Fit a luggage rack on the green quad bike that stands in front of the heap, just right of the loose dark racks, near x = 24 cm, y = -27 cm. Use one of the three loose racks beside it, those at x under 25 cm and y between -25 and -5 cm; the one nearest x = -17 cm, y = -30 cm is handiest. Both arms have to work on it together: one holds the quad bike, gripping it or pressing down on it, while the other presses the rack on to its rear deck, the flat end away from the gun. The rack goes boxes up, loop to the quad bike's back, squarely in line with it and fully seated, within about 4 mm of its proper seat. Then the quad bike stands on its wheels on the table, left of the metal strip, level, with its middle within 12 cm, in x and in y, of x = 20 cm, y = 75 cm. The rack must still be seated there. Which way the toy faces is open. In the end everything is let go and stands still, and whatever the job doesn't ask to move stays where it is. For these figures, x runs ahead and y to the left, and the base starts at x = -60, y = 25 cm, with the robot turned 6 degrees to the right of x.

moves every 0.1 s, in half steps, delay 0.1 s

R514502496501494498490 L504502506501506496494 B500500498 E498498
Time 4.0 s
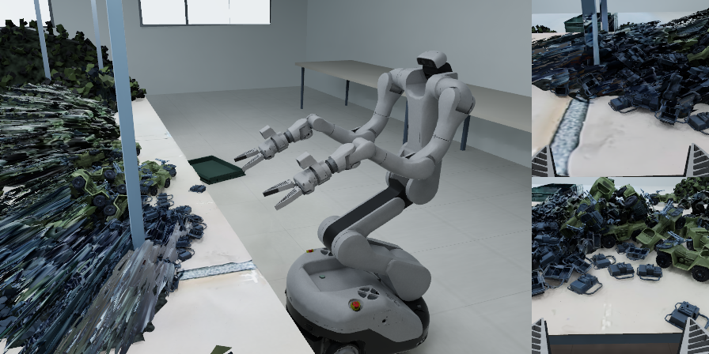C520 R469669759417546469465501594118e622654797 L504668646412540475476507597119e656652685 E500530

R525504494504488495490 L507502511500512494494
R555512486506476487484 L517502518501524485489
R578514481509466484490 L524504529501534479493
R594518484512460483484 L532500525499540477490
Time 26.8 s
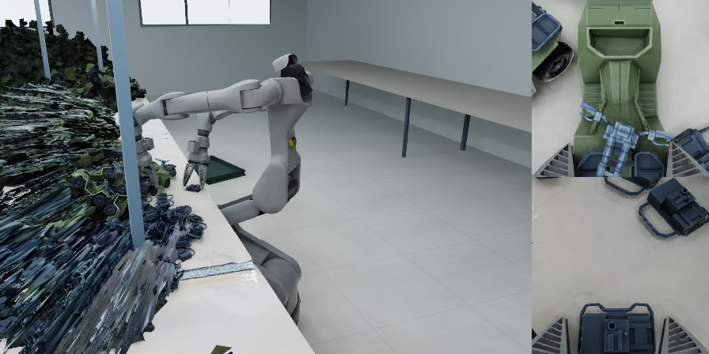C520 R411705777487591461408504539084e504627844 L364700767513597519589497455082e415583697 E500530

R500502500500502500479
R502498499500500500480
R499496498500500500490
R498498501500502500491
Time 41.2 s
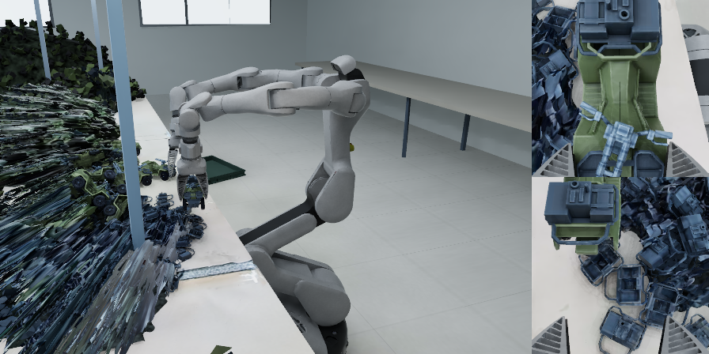C520 R413669713511591461402503480084e484592789 L435672660501597524600497508082e513561618 E500530

B486511512
B490508507
B494505504
hold
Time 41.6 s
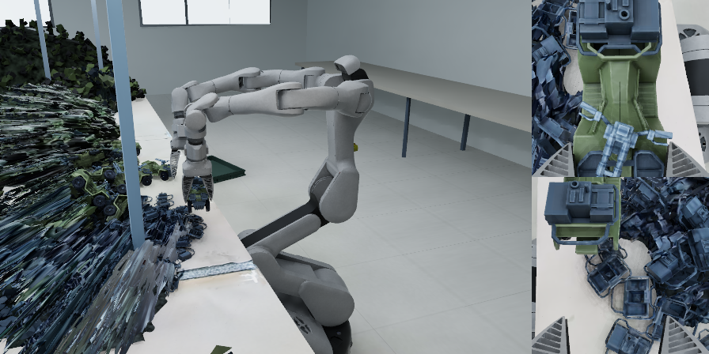C520 R416669709512591461403503478084e485592787 L439672657501597524599497510082e518561616 E500530

hold
hold
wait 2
L507500487500498500490
L513502472500494500490
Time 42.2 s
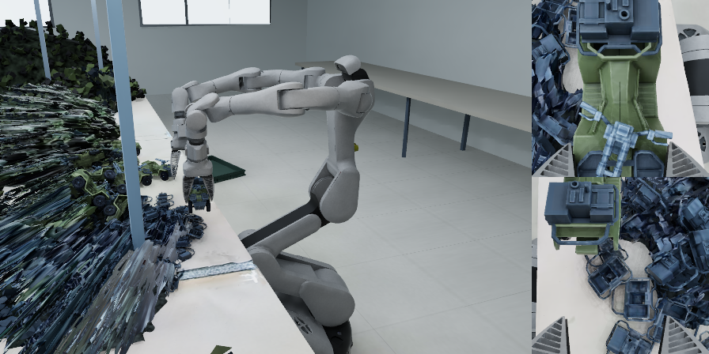C520 R416669709512591461403503478084e485592787 L439672656501597524599497511082e521561614 E500530

L526502440500488500490
L538502418500484500490
L548500397500480500490
L552500390500478500490
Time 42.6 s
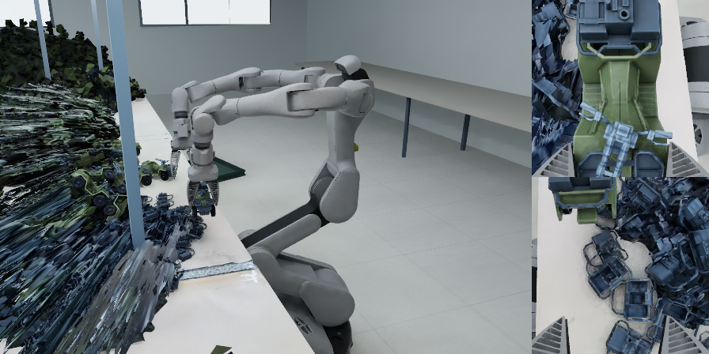C520 R416669709512591461403503478084e485592787 L447673641499597523598496520082e529560606 E500530

L551500383500478500490
L551502383500478502490
L551504383500478502490
L549506383500478500490
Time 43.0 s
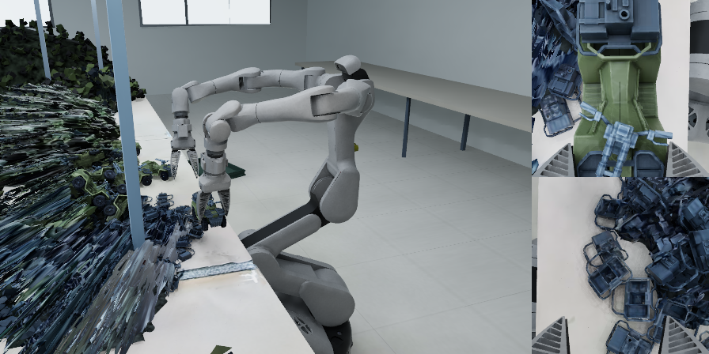C520 R416669709512591461403503478084e485592787 L458674618495597523594497535082e543561595 E500530

L547508385502478500490
L545510384502478502490
L545514382500476500490
L545516384500474500490
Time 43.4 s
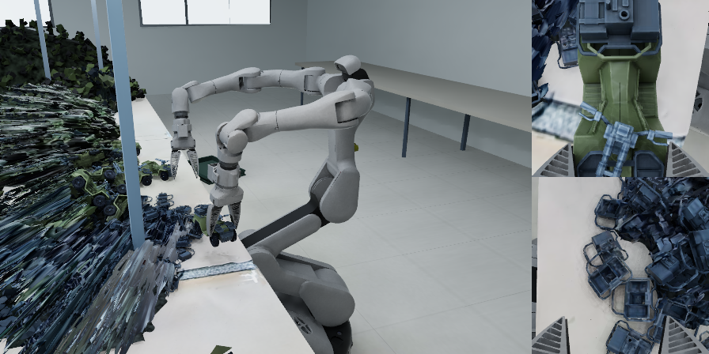C520 R416669709512591461403503478084e485592787 L467676595492597522587496550082e555564589 E500530

L543520384500474500490
L543522384500474500490
L543528384500474500490
L543530382500476500490
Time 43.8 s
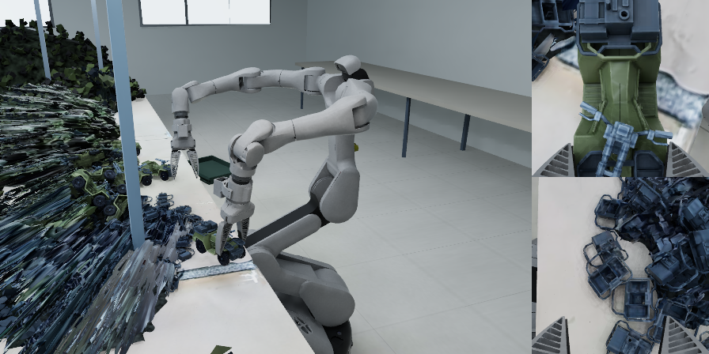C520 R416669709512591461403503478084e485592787 L475680572487597520576497565082e561567587 E500530

L542532388500476500490e492508500
L540534400500474498490e481508503
L515540419500484502490
L515572446500494500490
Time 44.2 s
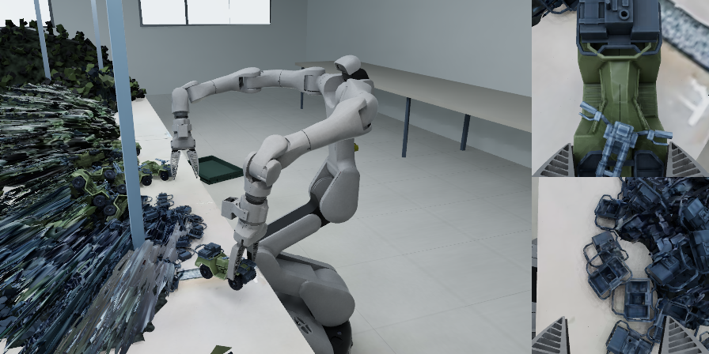C520 R416669709512591461403503477084e485592786 L482686553484597518565497576082e560569587 E500530

L515576472
L508562491
L502538500
L502522500
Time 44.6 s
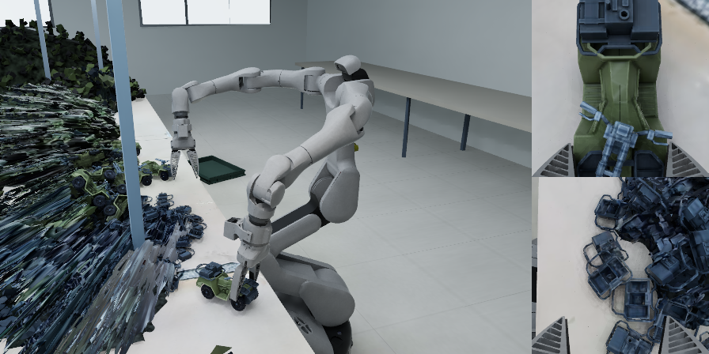C520 R416669709512591461403503477084e485592786 L484698547484597517563496577082e554575588 E500530

L498508500
L500504500
hold
hold
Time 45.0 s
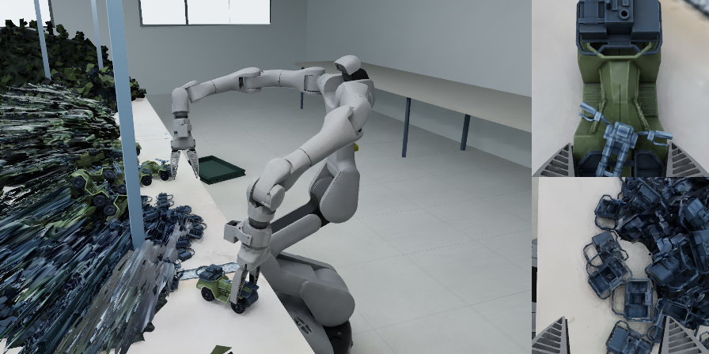C520 R416669709512591461403503477084e485592786 L483700547484597517563496577082e552576588 E500530

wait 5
L502502500500500500514
L502502500500500500510
L502502500500500500507
hold
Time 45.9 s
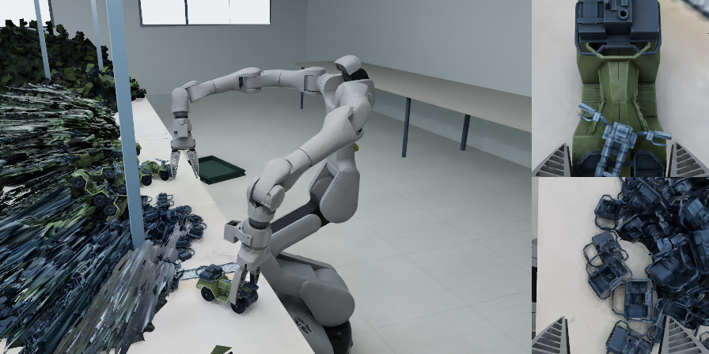C520 R416669709512591461403503477084e485592786 L483700547484597518564497577090e553576588 E500530

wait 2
L502492498500500500508
L502484498500500500508
L507452493500500500505
L514424489
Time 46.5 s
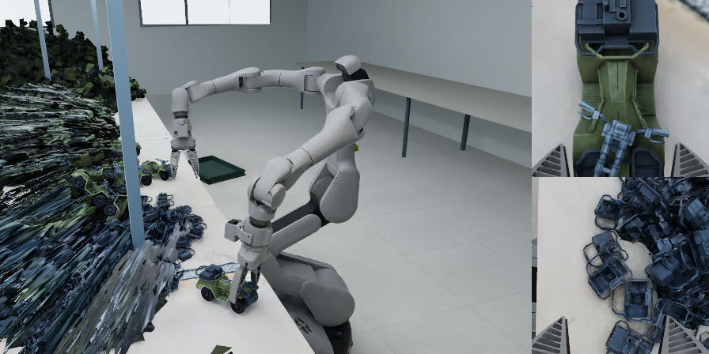C520 R416669709512591461403503477084e485592786 L485696547485597518564496577096e556574587 E500530

L513400484
L513390484
L507414487
L500440492
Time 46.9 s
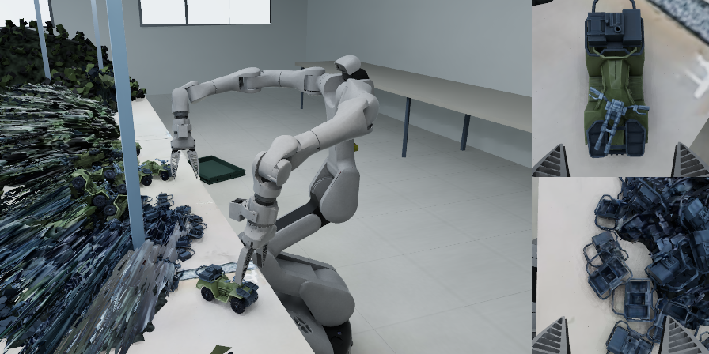C520 R416669709512591461403503477084e485592786 L488678545485597518564496577096e563568586 E500530

L499470496
L498488498
L500496498
L500496498e496490501
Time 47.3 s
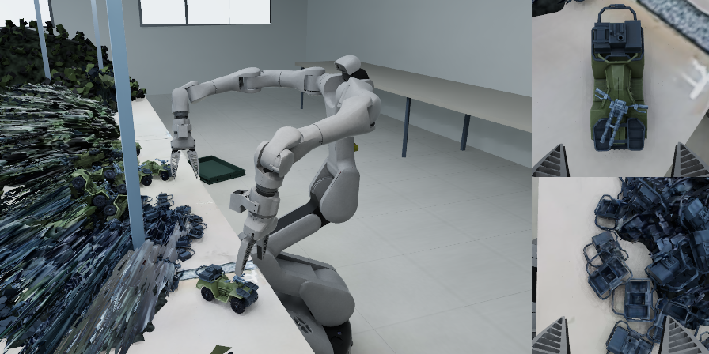C520 R416669709512591461403503477084e485592786 L488675544484597518564496577096e565566586 E500530

L500496500e495490503
L484484497
L496498501
L504504501
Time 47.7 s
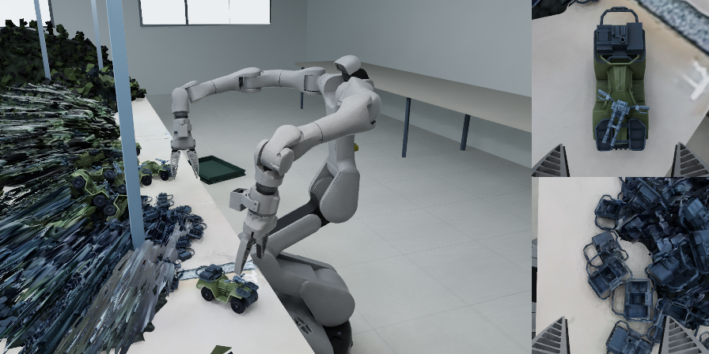C520 R416669709512591461403503477084e485592786 L488674544484597517564497577096e565565586 E500530

hold
hold
hold
hold
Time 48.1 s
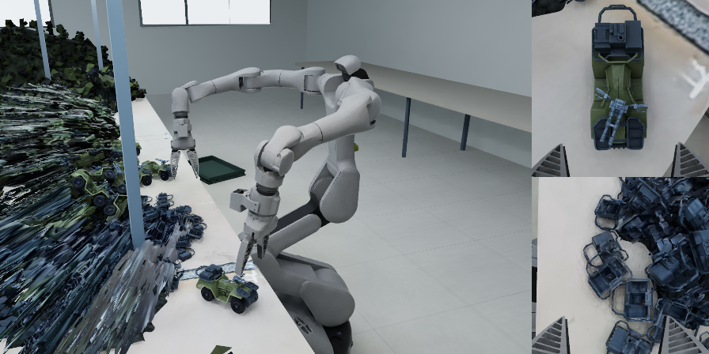C520 R416669709512591461403503477084e485592786 L489675544484597518564496577096e565565586 E500530

hold
hold
hold
hold
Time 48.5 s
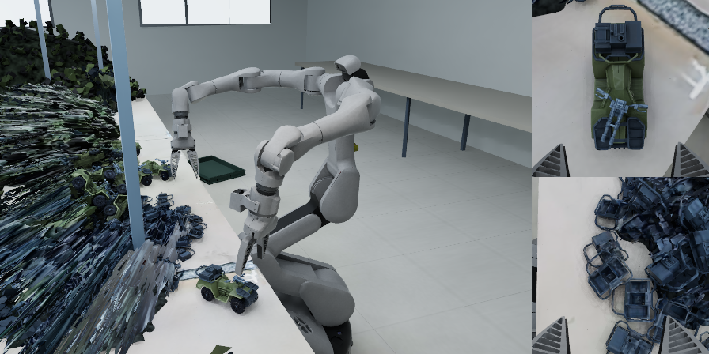C520 R416669709512591461403503477084e485592786 L489674544484597518564496577096e565565586 E500530

hold
hold
hold
hold
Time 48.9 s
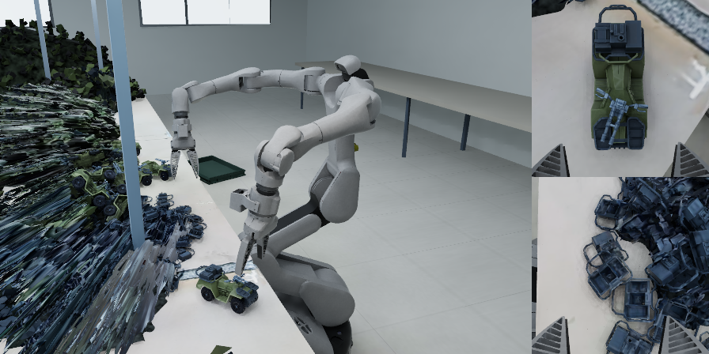C520 R416669709512591461403503477084e485592786 L489675544484597518564496577096e565565586 E500530

hold
hold
hold
hold
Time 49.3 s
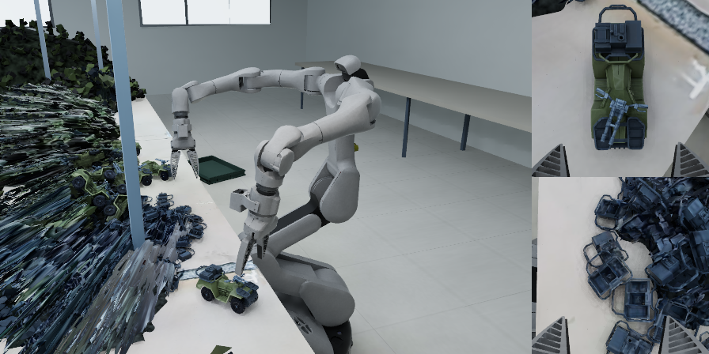C520 R416669709512591461403503477084e485592786 L489675544484597518564496577096e565565586 E500530

done
